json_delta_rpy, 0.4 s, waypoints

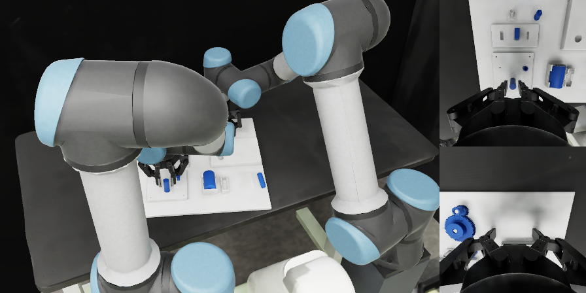R 547 -20 12, 0 0 -100, -33 -94 0, 85. L 396 201 57, 0 0 -100, -33 -94 0, 26. Camera -441 413 974, 67 -30 -68, -41 -91 0

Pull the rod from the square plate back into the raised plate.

{"left": {"position": {"x": 1.1, "y": 0.6, "z": 6.1}, "rotation": {"roll": 0.0, "pitch": 0.0, "yaw": 0.3}, "grip": 0.00}}
